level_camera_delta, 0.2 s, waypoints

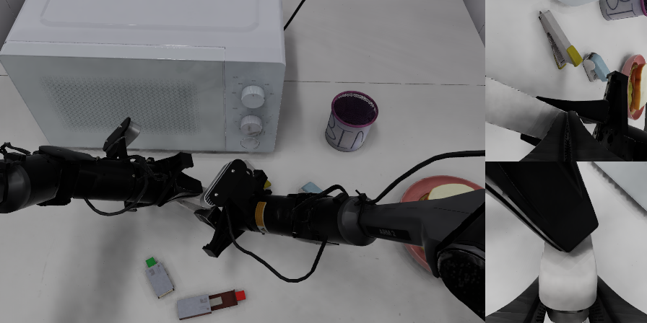R -45 641 338, -69 61 39, 49 1 87, 29. L -66 589 347, 74 62 28, 63 -77 4, 0. Camera 708, 2 83 56, 100 -2 0

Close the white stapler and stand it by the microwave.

R499499499500500500486 L499507497498500501500
